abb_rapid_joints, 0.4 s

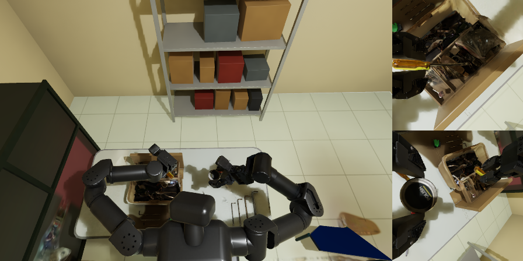R joints -53 -62 32 -136 -105 75 -17, 357 -95 274, 32 56 -77, 87 -50 0, 68. L joints -103 50 -107 -131 170 -41 85, 403 173 218, 13 15 -98, 75 -66 0, 19. Camera -112 -24 1392, 57 2 -82, 0 -100 -2
T_ROB_R: MoveAbsJ [-53.0,-61.8,32.1,-136.4,-105.5,75.3,-17.5], vmax, fine, tool0;
T_ROB_R: g_MoveTo 67.8;
T_ROB_L: MoveAbsJ [-103.3,49.8,-106.9,-131.3,169.6,-41.4,85.4], vmax, fine, tool0;
T_ROB_L: g_MoveTo 19.5;

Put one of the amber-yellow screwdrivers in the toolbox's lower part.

T_ROB_R: g_MoveTo 56.8;
T_ROB_L: MoveAbsJ [-103.0,52.6,-108.1,-134.1,168.4,-45.2,85.5], vmax, fine, tool0;
T_ROB_L: g_MoveTo 0.0;
